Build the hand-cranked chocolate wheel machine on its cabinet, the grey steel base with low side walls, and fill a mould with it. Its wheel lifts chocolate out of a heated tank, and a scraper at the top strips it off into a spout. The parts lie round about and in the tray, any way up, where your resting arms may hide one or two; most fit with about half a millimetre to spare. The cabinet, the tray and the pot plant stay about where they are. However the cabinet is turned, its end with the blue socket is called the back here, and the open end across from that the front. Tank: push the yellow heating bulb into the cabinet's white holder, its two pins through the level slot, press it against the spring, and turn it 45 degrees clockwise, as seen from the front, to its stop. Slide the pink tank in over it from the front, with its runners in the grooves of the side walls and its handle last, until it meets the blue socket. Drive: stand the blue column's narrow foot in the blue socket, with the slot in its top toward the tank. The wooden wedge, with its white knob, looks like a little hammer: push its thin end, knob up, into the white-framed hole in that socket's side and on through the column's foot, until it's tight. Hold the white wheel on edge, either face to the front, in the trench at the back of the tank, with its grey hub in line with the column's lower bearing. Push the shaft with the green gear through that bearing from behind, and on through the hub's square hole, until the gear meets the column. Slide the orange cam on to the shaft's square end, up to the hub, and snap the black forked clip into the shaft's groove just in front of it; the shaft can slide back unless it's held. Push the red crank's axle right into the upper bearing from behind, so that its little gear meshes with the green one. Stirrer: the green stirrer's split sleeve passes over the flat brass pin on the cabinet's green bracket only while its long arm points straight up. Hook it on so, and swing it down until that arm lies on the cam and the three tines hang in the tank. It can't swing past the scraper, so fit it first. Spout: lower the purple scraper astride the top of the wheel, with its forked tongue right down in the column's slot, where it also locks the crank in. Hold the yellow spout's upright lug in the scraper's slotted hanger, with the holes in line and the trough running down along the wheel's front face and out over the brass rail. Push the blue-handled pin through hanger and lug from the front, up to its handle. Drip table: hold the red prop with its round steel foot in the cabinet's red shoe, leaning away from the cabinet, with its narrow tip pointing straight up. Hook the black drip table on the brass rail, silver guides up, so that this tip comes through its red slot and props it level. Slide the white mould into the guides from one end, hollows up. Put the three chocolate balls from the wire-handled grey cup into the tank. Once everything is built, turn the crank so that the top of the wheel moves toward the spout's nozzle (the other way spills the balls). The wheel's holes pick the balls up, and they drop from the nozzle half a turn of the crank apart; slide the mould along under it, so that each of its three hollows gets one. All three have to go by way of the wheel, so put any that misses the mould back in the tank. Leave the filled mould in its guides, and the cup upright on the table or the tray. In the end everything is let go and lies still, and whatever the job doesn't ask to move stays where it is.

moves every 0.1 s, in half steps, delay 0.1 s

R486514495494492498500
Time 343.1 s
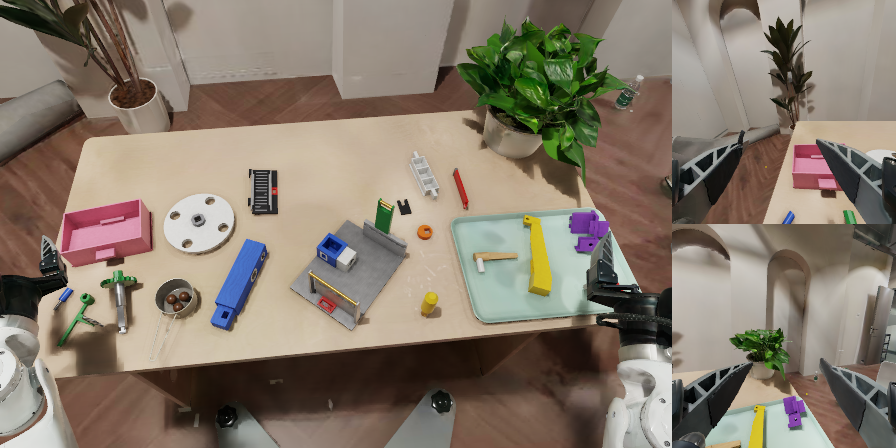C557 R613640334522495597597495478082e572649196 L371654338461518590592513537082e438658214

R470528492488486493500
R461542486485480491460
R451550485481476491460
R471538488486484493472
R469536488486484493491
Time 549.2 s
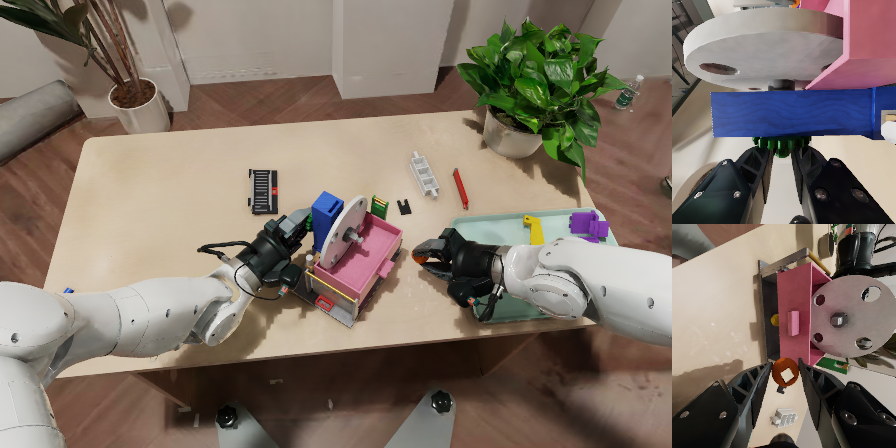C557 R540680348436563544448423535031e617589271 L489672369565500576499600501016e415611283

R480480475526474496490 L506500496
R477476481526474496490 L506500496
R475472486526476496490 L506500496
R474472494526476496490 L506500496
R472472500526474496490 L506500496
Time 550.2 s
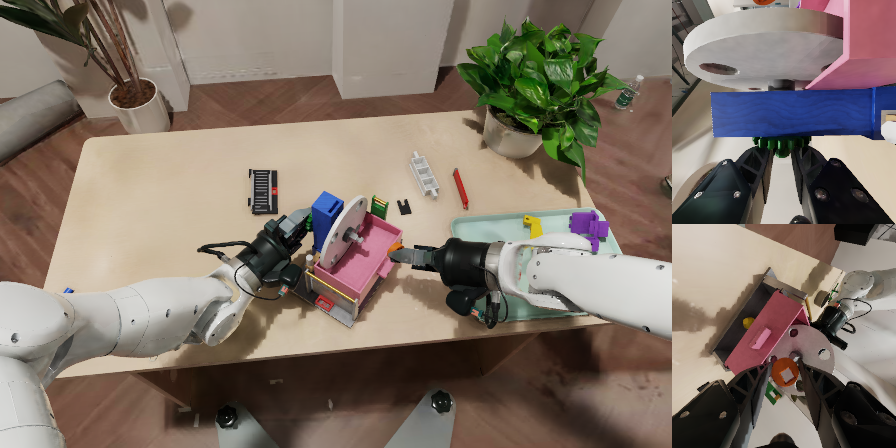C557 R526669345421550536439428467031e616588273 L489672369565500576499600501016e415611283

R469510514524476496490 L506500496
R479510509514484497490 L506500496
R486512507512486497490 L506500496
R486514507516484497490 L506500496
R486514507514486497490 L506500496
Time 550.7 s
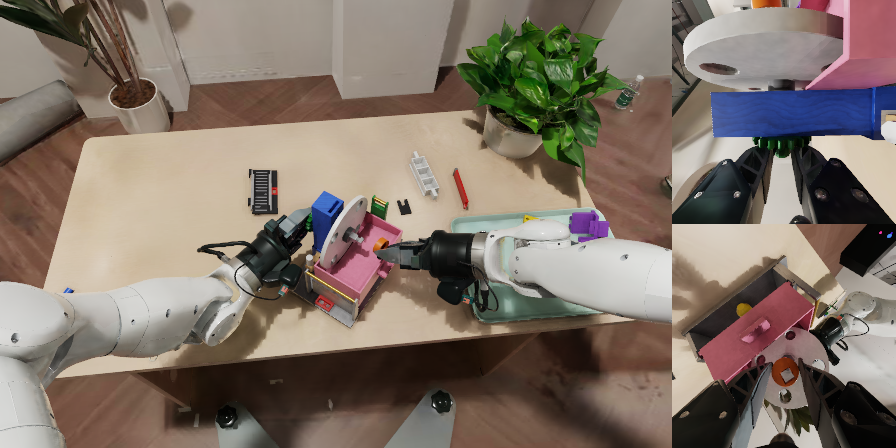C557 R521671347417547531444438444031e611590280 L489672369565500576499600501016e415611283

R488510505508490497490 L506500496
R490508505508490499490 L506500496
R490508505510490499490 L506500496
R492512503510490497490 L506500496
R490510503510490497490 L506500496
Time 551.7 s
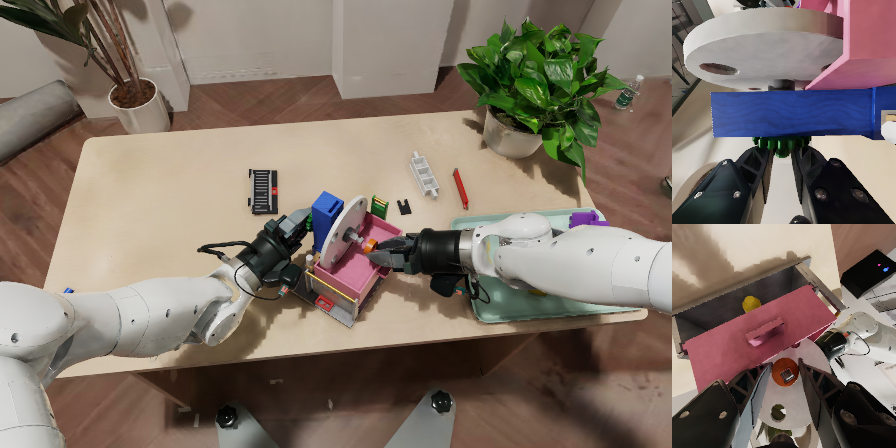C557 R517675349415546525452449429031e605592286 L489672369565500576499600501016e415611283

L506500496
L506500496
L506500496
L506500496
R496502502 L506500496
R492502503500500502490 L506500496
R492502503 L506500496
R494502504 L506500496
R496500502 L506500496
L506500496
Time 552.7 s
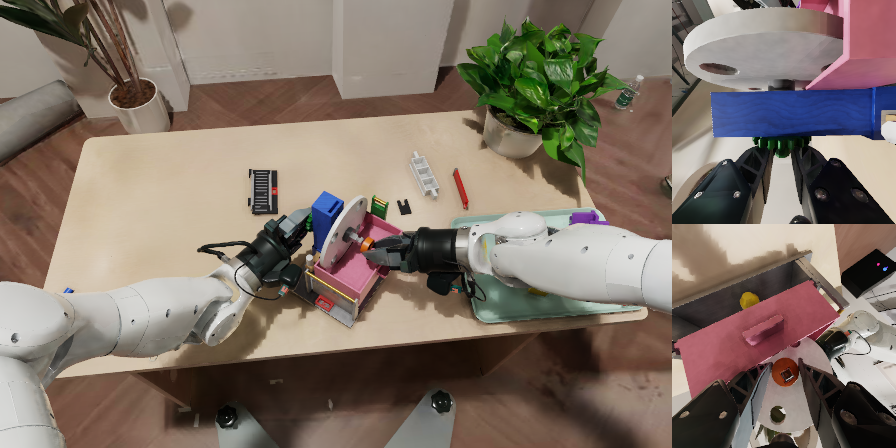C557 R515675350414545525452449428031e604593287 L489672369565500576499600501016e415611283

L506500496
L506500496
L506500496
L506500496
L506500496
L506500496
R498502502 L506500496
R496502502 L506500496
R494500504 L506500496
R496500506502498502490 L506500496
R496500506 L506500496
R496502504 L506500496
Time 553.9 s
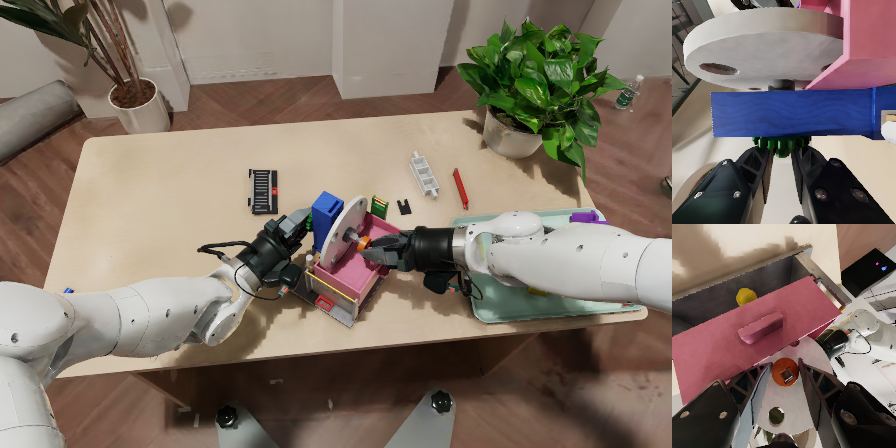C557 R514675350414544525453449428031e603593288 L489672369565500576499600501016e415611283

R492500503 L506500496
R490500507 L506500496
R490500507 L506500496
R490500507 L506500496
R490500507 L506500496
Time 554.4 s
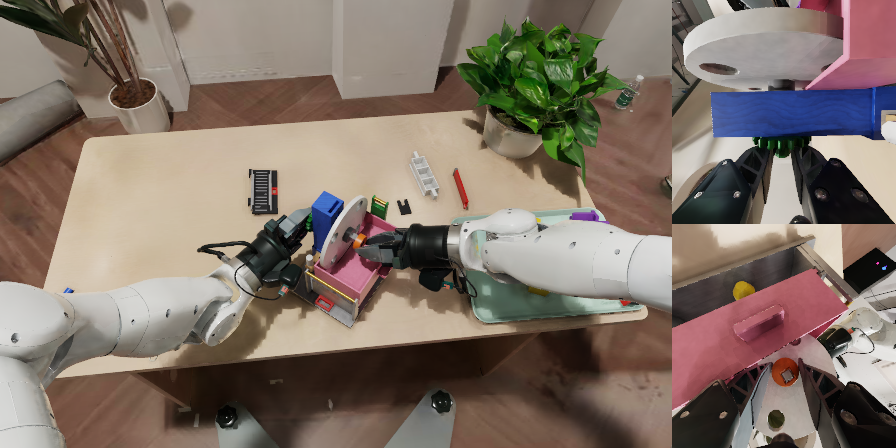C557 R512675352414544525453449428031e601594290 L489672369565500576499600501016e415611283

R488500507 L506500496
R492500507 L506500496
R494500504 L506500496
R496500504 L506500496
R496500504 L506500496
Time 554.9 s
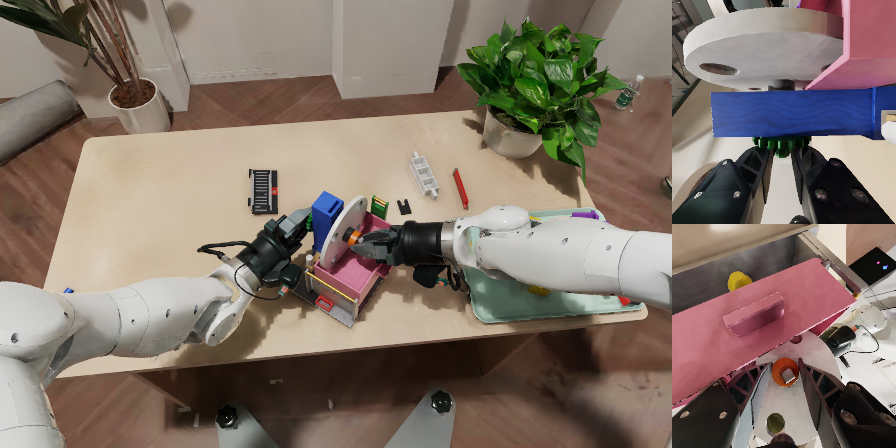C557 R510675353414544525453449428031e600594291 L489672369565500576499600501016e415611283

R496500504 L506500496
R496500504 L506500496
R496500502 L506500496
R500500500 L506500496
L506500496
L506500496
L506500496
R500500500500500500514 L506500496
R500500500500500500514 L506500496
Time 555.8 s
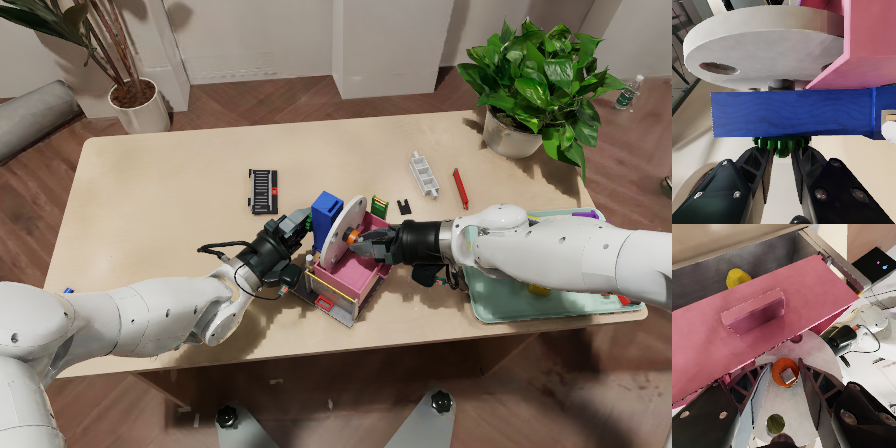C557 R509675354414544525453449428031e599595291 L489672369565500576499600501016e415611283

R500500500500500500511 L506500496
L506500496
L506500496
L506500496
L506500496
R518490495 L506500496
R537480488498502498500 L506500496
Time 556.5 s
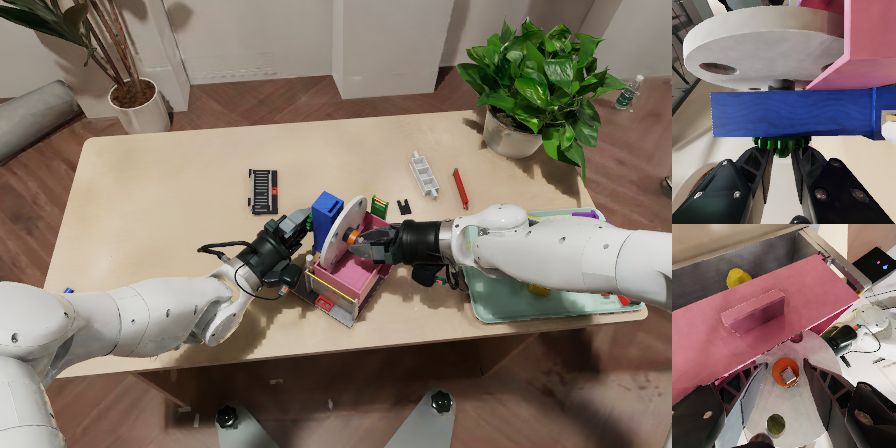C557 R510675353413544524454449428043e600594290 L489672369565500576499600501016e415611283

R557472492497508488500 L506500496
R565464492493512480500 L506500496
R538468498497508488500 L506500496
R527462522499508490500 L506500496
R536462534495512482500 L506500496
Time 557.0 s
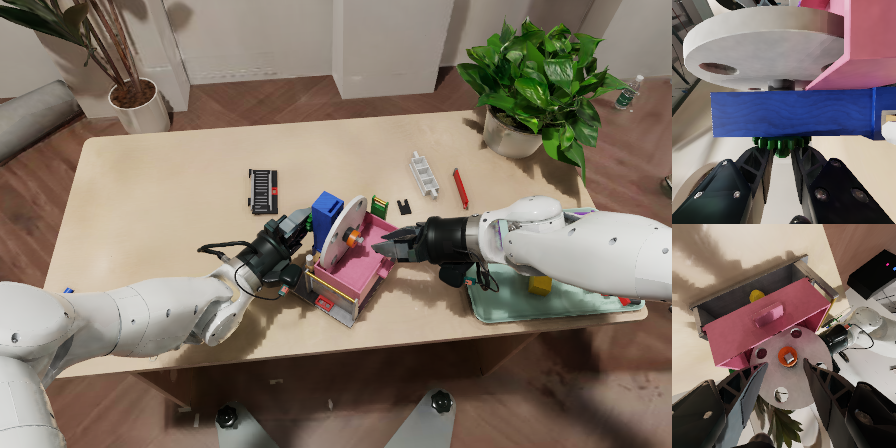C557 R521669351421554527444451434043e608586283 L489672369565500576499600501016e415611283

R541462555495514480500 L506500496
R538476562495514480500 L506500496
R532486560497512480500e487490511 L506500496
R530490560495512480500e483494517 L506500496
R534496562493512480500 L506500496
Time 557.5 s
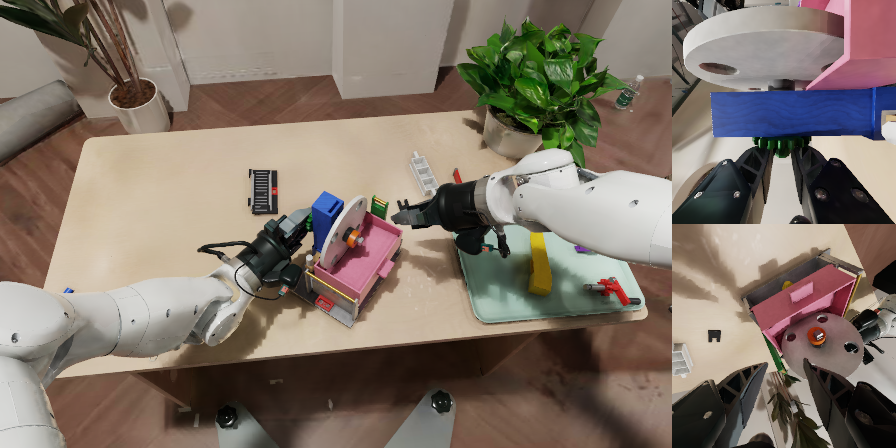C557 R530664364436570531428459444043e606580284 L489672369565500576499600501016e415611283

R534498558493512482500 L506500496
R534498560495512482500 L506500496
R536502564495512478500 L506500496
R532504560495512480500 L506500496
R529520556493512480500 L506500496
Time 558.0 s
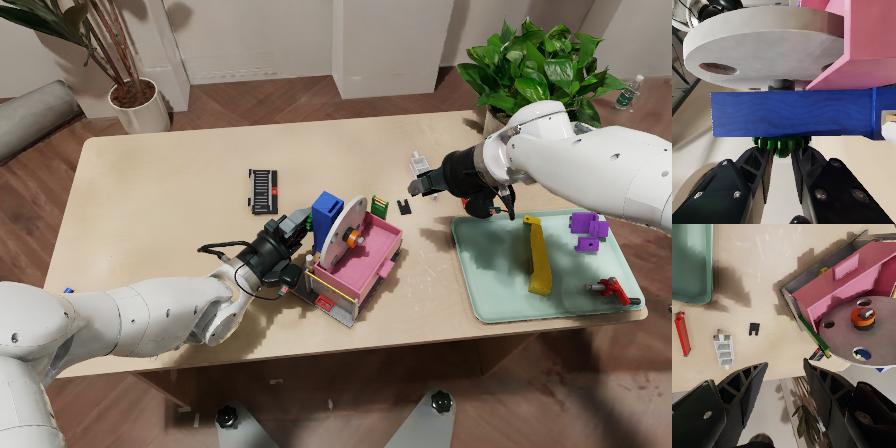C557 R540665379453582533416470455043e597579291 L489672369565500576499600501016e415611283

R531536554491514477500 L506500496
R525536546493512480500 L506500496
R514552527493510480500 L506500496
R507566514491512479500 L506500496
R502566506491510481500 L506500496
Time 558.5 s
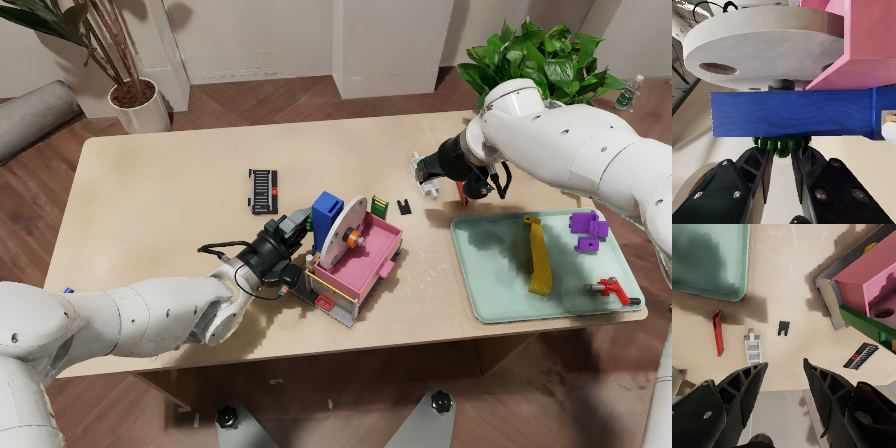C557 R546674389473591531407484467043e585583299 L489672369565500576499600501016e415611283

R492554498493508484500 L506500496
R487542489495508486500 L506500496
R483532487497506490500 L506500496
R485526491497504492500 L506500496
R488518493496502494500 L506500496
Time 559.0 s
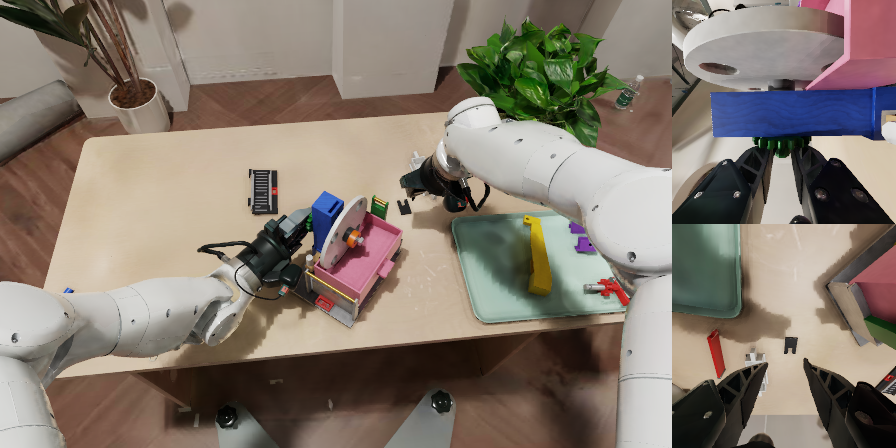C557 R544685388488595528403495475043e577588303 L489672369565500576499600501016e415611283

R490512493498502496500 L506500496
R492510496498504496500 L506500496
R490512493 L506500496
R490510493498502496500 L506500496
R492510494498502494500e482496505 L506500496
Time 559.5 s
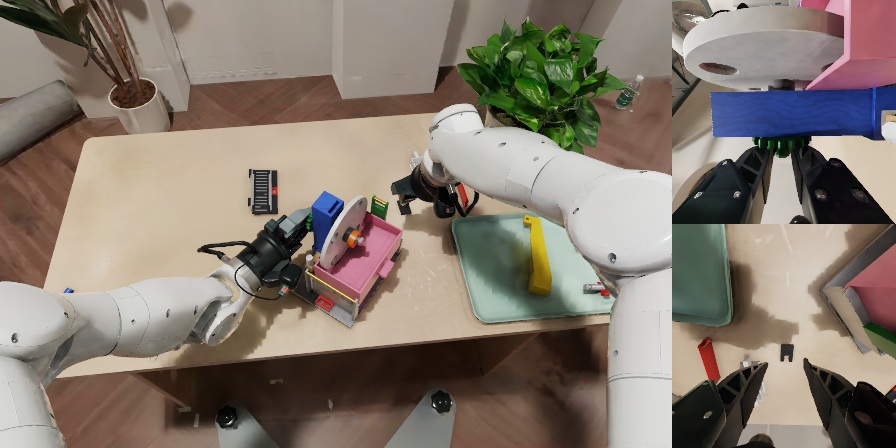C557 R542689387492596526403498478043e573590304 L489672369565500576499600501016e415611283

R488510493498502496500e480496505 L506500496
R496502500 L506500496
L506500496
R502496504 L506500496
R502496504 L506500496
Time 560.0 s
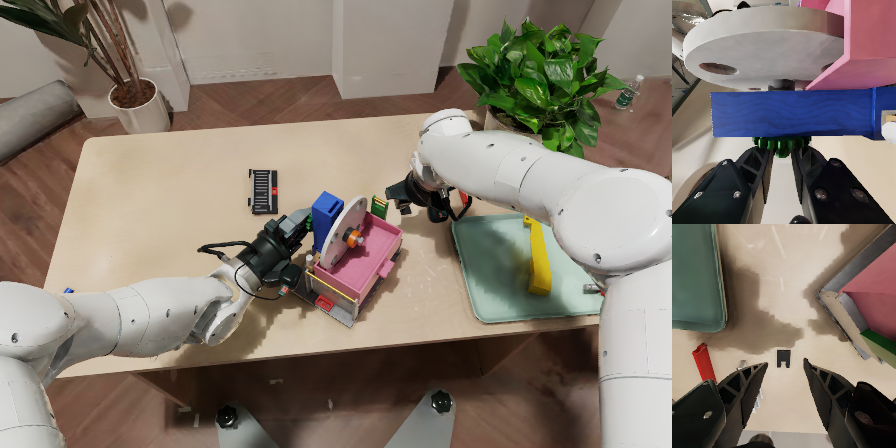C557 R541691385495597525402500479043e571590304 L489672369565500576499600501016e415611283

R502496502 L506500496
L506500496
L506500496
L506500496
L506500496
R500520506 L506500496
R499538510 L506500496
R498536502 L506500496
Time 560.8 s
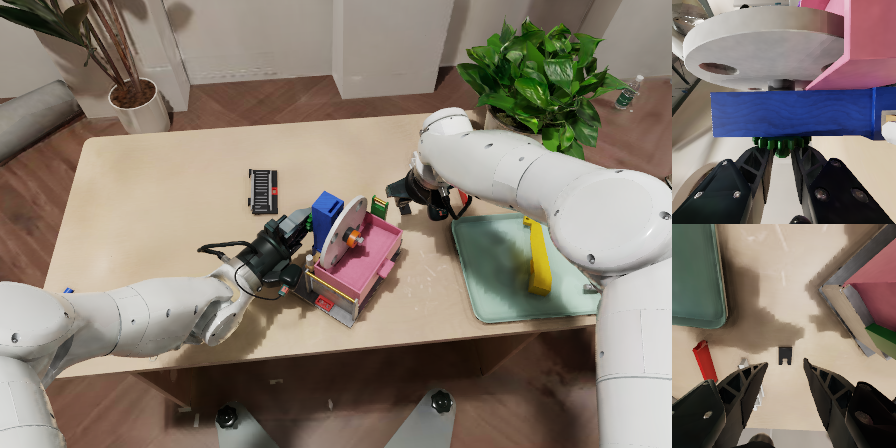C557 R541692387495596526402500479043e570591305 L489672369565500576499600501016e415611283

R496532500 L506500496
R498530506 L506500496
R498532504 L506500496
R498528502 L506500496
R498518500 L506500496
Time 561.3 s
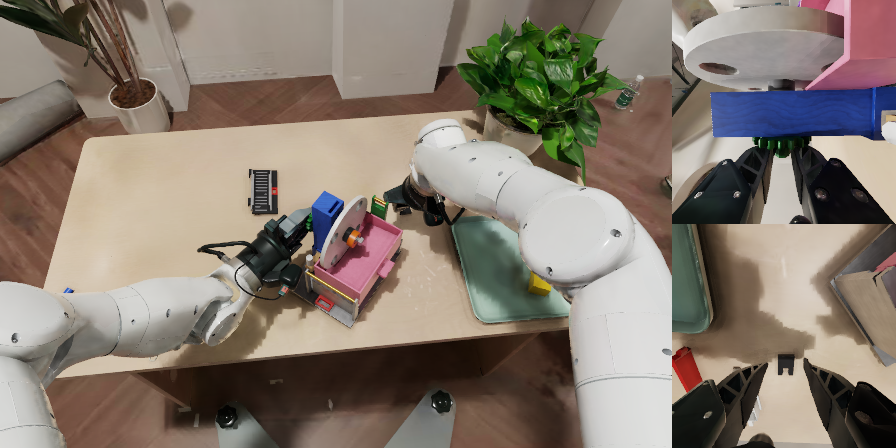C557 R541699389495596526402500479043e565598305 L489672369565500576499600501016e415611283

R498516498 L506500496
R498516500 L506500496
R498520500 L506500496
R498520502 L506500496
R498516500 L506500496
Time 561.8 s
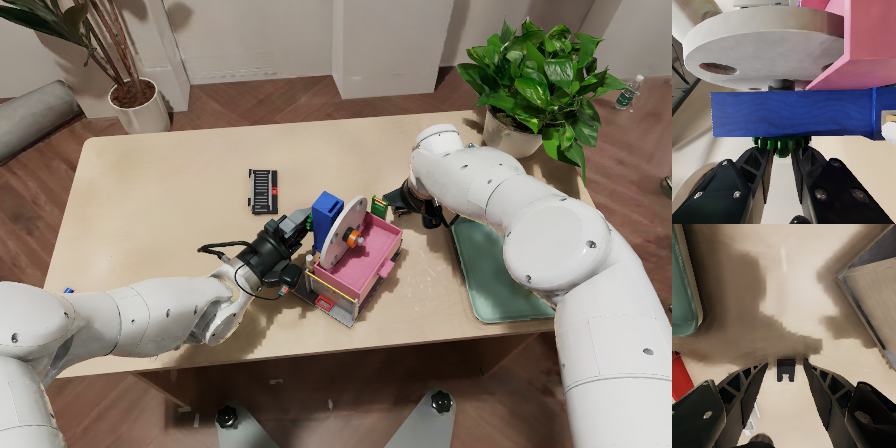C557 R540702389495596526402500479043e562602305 L489672369565500576499600501016e415611283

R498510498500502500460 L506500496
R498504496500502500460 L506500496
R496502496498500500472 L506500496
R498502498498500500491 L506500496
L506500496
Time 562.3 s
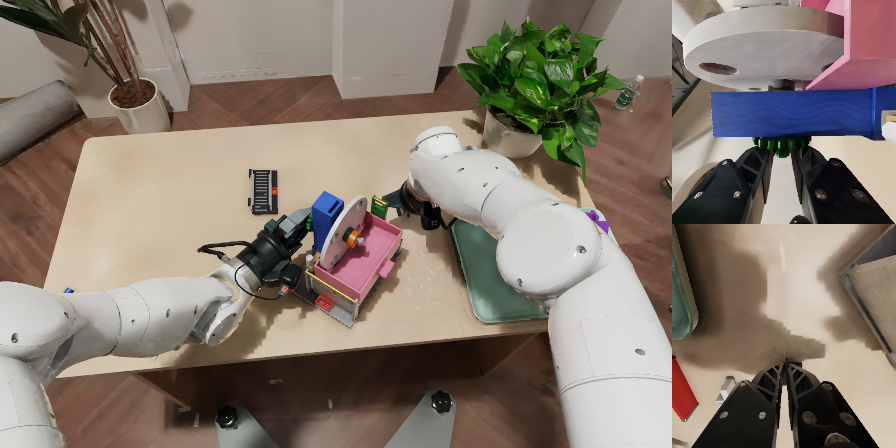C557 R540703390496597526402501480000e561604305 L489672369565500576499600501016e415611283

R500504498 L506500496
L506500496
L506500496
L506500496
L506500496
L506500496
L506500496
L506500496
L506500496
L506500496
R500500498500500500540 L504500496
R498500498500500500540 L504500496
R502502498500500500530 L506500496
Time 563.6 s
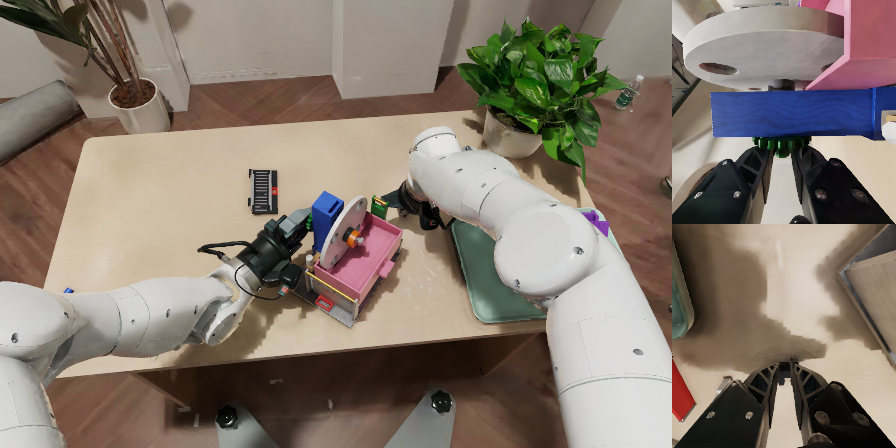C557 R540704389495596526402501480020e561604305 L489672369565500576499600501016e415611283

R504500500500500500511 L506500496
L506500496
L504500496
L506500496
L506500496
R500478496 L504500496
R503458490 L504500496
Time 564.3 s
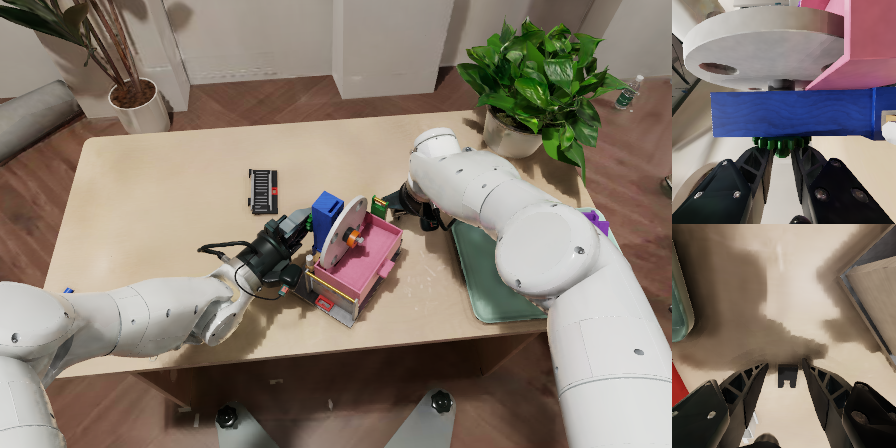C557 R540704389496597525402501480040e562603305 L489672369565500576499600501016e415611283

R508448499 L506500496
R512452507 L506500496
R525450520 L504500496
R532446530 L504500496
R531440524 L506500496
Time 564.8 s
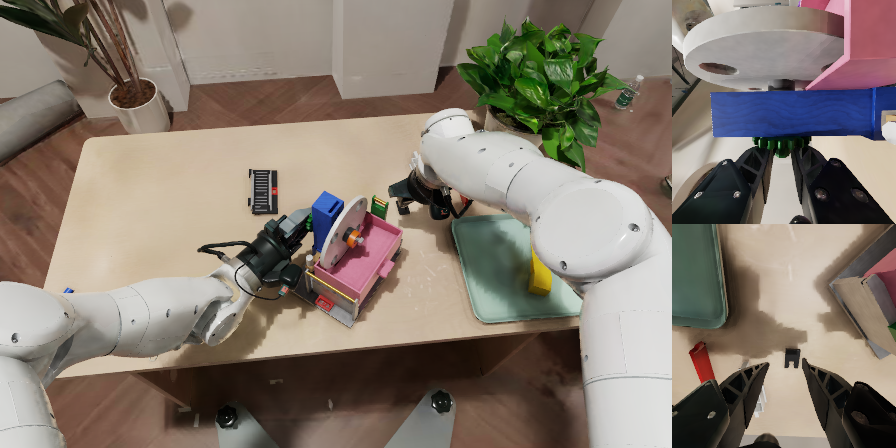C557 R544692389495597525402500480040e568594305 L489672369565500576499600501016e415611283

R520442507 L506500496
R497474490 L504500496
R483504485 L504500496
R475518478 L506500496
R483514485 L506500496
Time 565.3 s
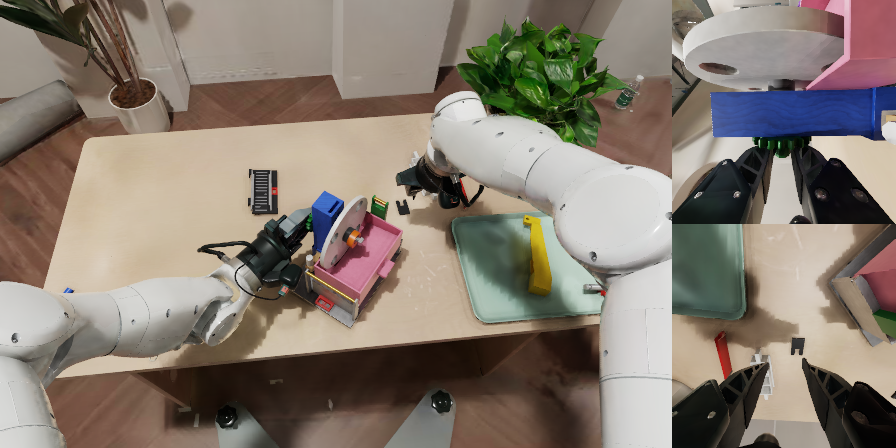C557 R545686389496597526402501480040e570589304 L489672369565500576499600501016e415611283

R487510489e492492501 L504500496
R490510493e488492501 L504500496
R490508495 L506500496
R488510493 L506500496
R488510493 L504500496
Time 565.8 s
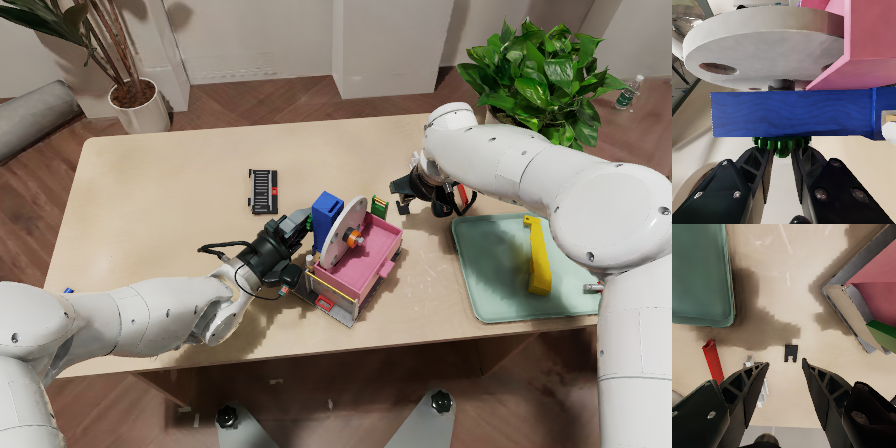C557 R542689387495596526402501480040e569588305 L489672369565500576499600501016e415611283

R489512491 L504500496
R492510494 L506500496
R494506496 L506500496
R496502498 L504500496
R496502498 L504500496
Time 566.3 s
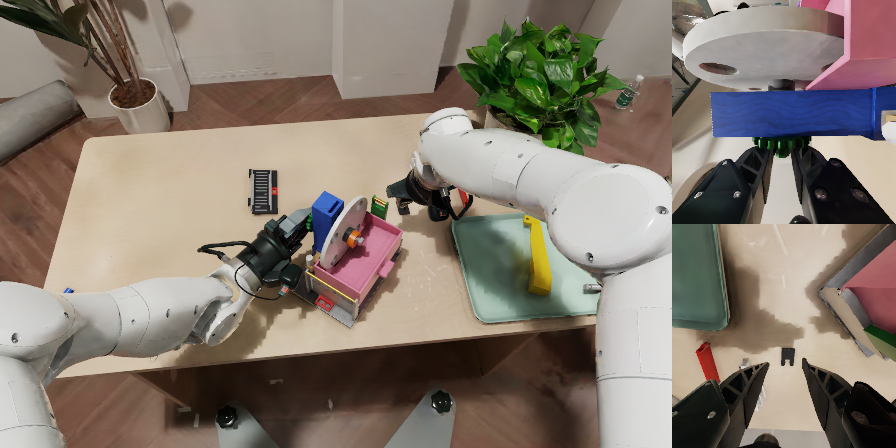C557 R541690386495597526402501480040e569589305 L489672369565500576499600501016e415611283

R496502498 L506500496
L506500496
L504500496
L504500496
L506500496
R496520504 L506500496
R492538507500502500500 L504500496
R494532504 L504500496
R496526504 L506500496
R497524510 L506500496
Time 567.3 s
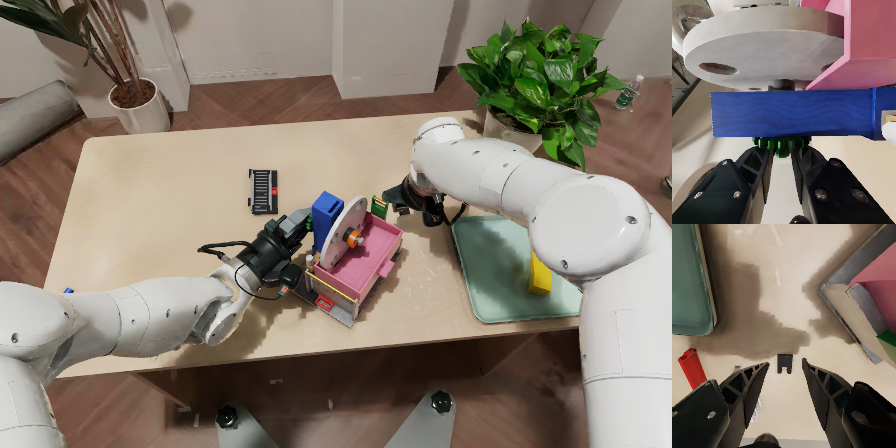C557 R540696387496597526402501481040e566594305 L489672369565500576499600501016e415611283

R498526506500502500500 L504500496
R500524504 L504500496
R500516502 L506500496
R500512502 L506500496
R502512504 L504500496
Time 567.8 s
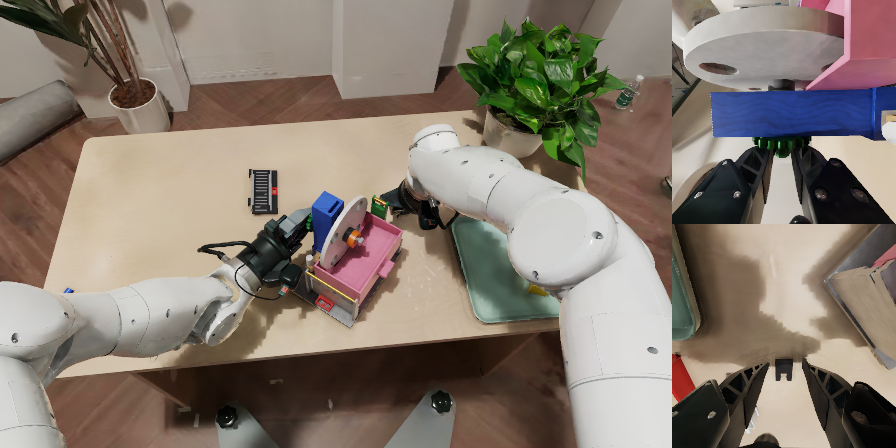C557 R539701388495596526402500482040e563599305 L489672369565500576499600501016e415611283

R502514504 L504500496
R502516502 L506500496
R502512502 L506500496
R502506500500500500460 L504500496
R502500500500500500460 L504500496
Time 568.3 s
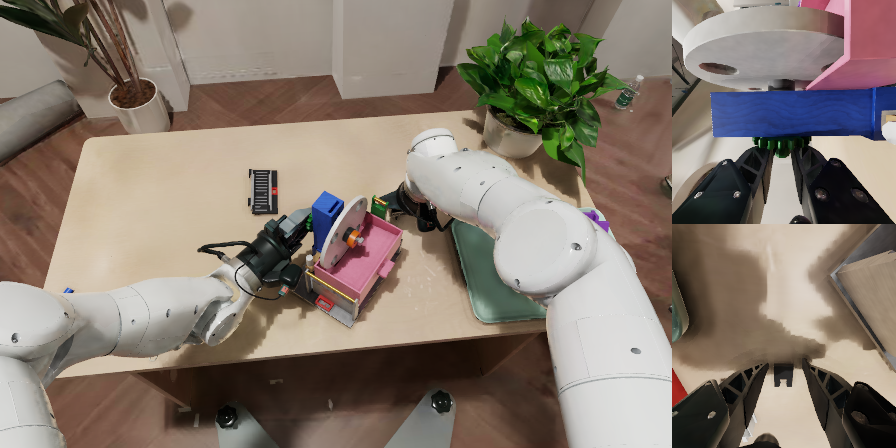C557 R539704389495596526402500482033e560603305 L489672369565500576499600501016e415611283

R502500500500500500475 L506500496
R504500500500500498478 L506500496
R504500500500500498478 L504500496
R502500500500500500478 L504500496
R502500500 L506500496
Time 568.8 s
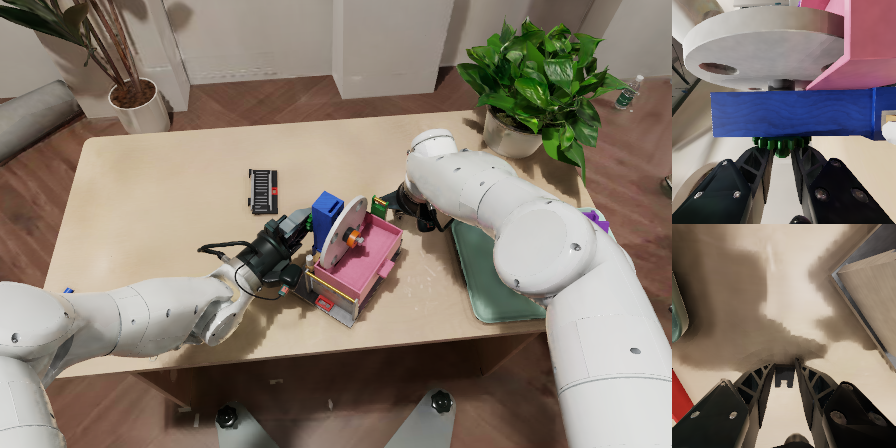C557 R539704389495596526402500482023e560603305 L489672369565500576499600501016e415611283

L506500496
L504500496
L504500496
L506500496
L506500496
L504500496
L504500496
R500482500496506504490 L506500496
R500464500491512509490 L506500496
R498452506491520517490 L504500496
R500450506489526523490 L504500496
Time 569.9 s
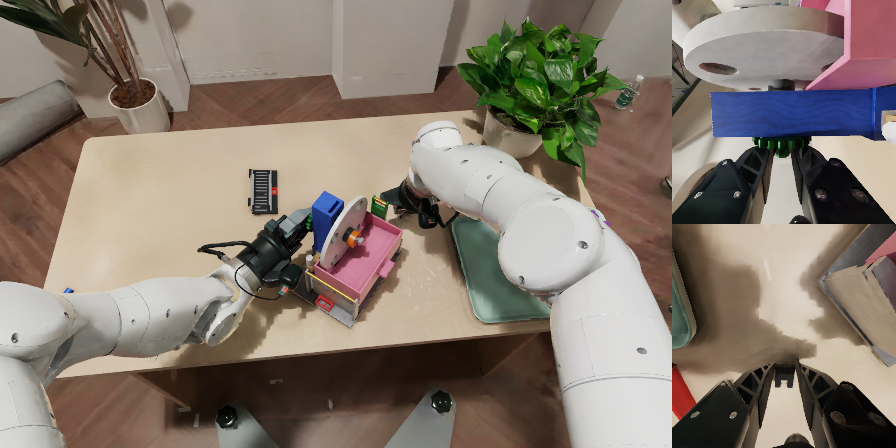C557 R539700388492597521401495488023e562601305 L489672369565500576499600501016e415611283

R502454500489526523490 L506500496
R506456496489526523490 L506500496
R507458486486524525490 L504500496
R509460483487524523490 L504500496
R509462481487526523490 L506500496
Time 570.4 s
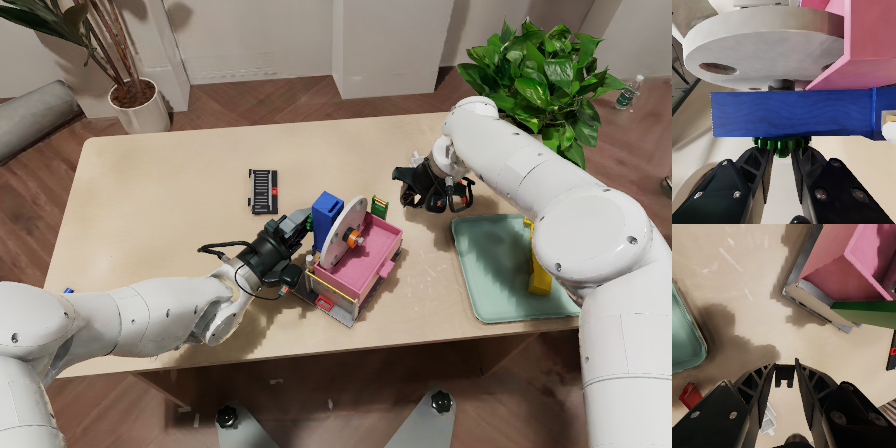C557 R540690385475596512404474514023e569598304 L489672369565500576499600501016e415611283

R509462481487526523490 L506500496
R513464479487524523490 L504500496
R511464479487524523490 L504500496
R509464477487526523490 L506500496
R505464476487526523490 L506500496
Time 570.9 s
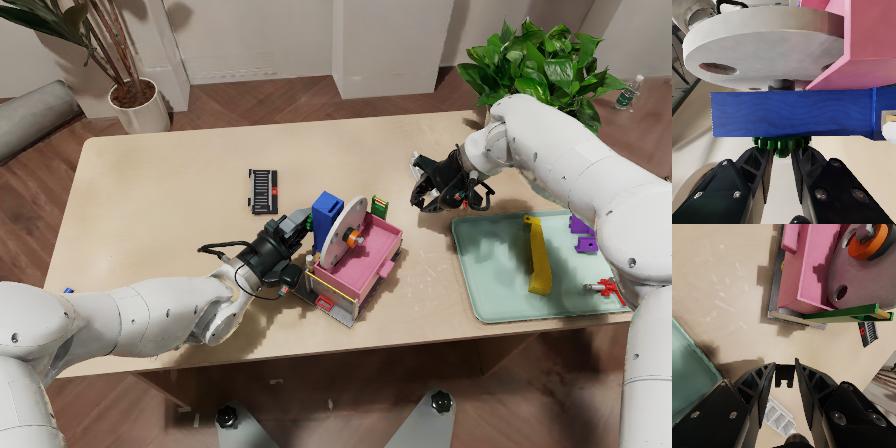C557 R543682378458590507418459539023e582593301 L489672369565500576499600501016e415611283

R502464474487526523490 L504500496
R496464474487524523490 L504500496
R490464473486524525490 L506500496
R488466475486526525490 L506500496
R484468475487524523490e548504467 L504500496
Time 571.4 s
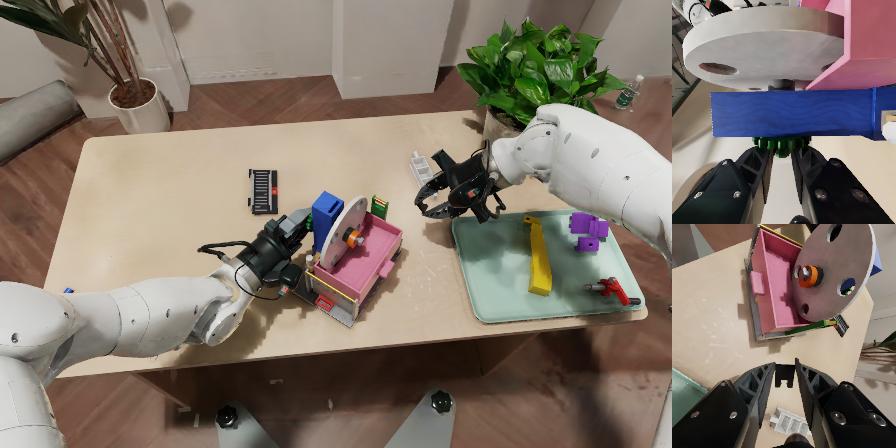C557 R542674371441580507440450563023e594589295 L489672369565500576499600501016e415611283

R480468475487524523490e544506467 L504500496
R474472474486526525490 L506500496
R476476472485524523490 L506500496
R471470476486524525490 L504500496
R471472478487524523490 L504500496
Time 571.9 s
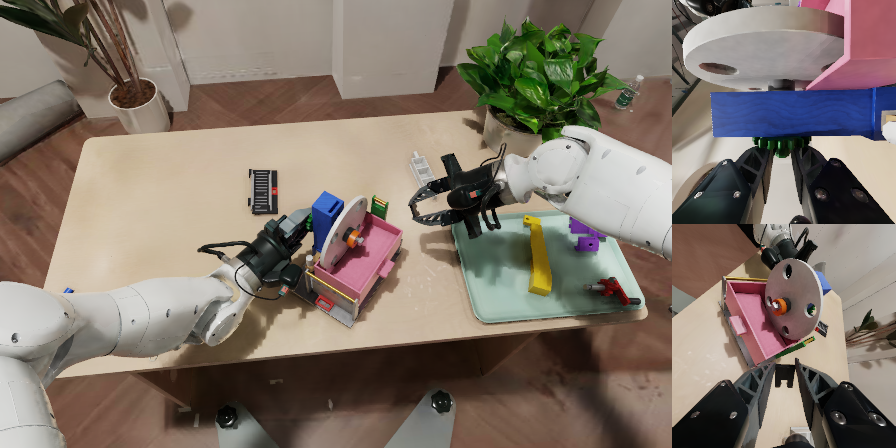C557 R536667365427568513468450581023e604590287 L489672369565500576499600501016e415611283

R471474476485524523490 L506500496
R469474480486524525490 L506500496
R469476480487524523490 L504500496
R467482476485524523490 L504500496
R465480476484524525490 L506500496
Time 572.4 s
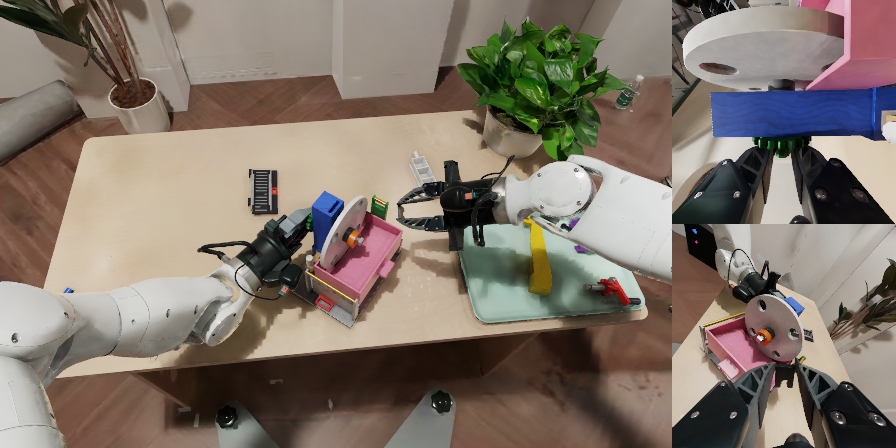C557 R529661360419553523499458591023e611591280 L489672369565500576499600501016e415611283

R468482474485524523490 L506500496
R467482476485524523490e520520471 L504500496
R465482476485524523490e518522473 L504500496
R465488476485524523490 L506500496
R465490476487522523490 L506500496
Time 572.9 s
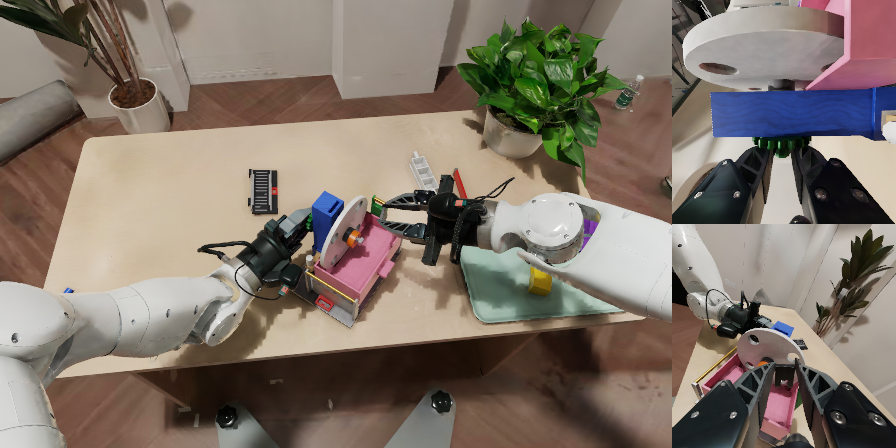C557 R520656355416539537528474592023e616594274 L489672369565500576499600501016e415611283

R479496483491512513490 L504500496
R481506487491510511490 L504500496
R480508497491516515490 L506500496
R477512491489512513490 L506500496
R483508491494506508490 L504500496
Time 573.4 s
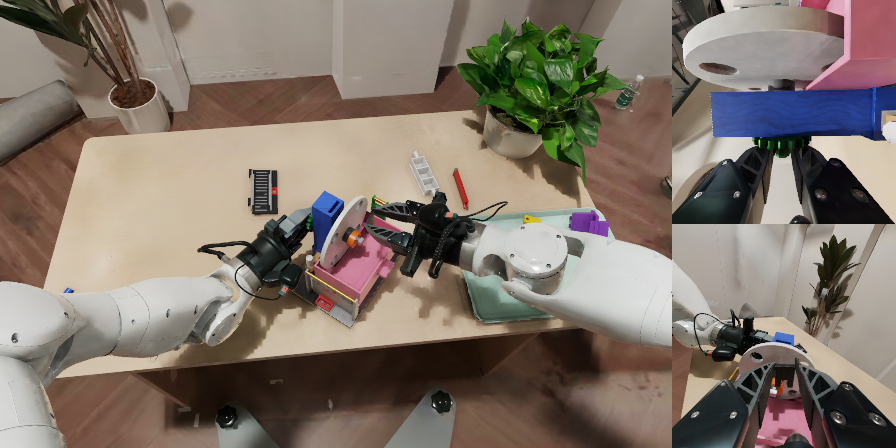C557 R515656352417531546544487589023e616597272 L489672369565500576499600501016e415611283

R488506497496506508490 L504500496
R492510501496508508490 L506500496
R492514501494508508490 L506500496
R490514501493508510490 L504500496
R492512501496506508490 L504500496
